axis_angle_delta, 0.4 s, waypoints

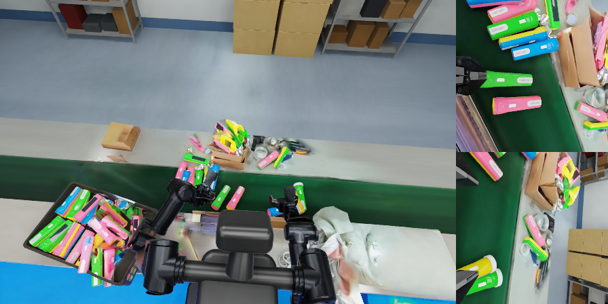R 464 -224 171, 81 12 -58, 16 -99 2, 107. L 435 143 169, 44 -20 -88, -40 -92 1, 0. Camera -122 34 1388, 57 3 -82, 8 -100 2

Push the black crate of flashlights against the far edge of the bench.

left position: -4.0 3.9 -0.1; rotation: 0.38 0.56 0.74 1.7
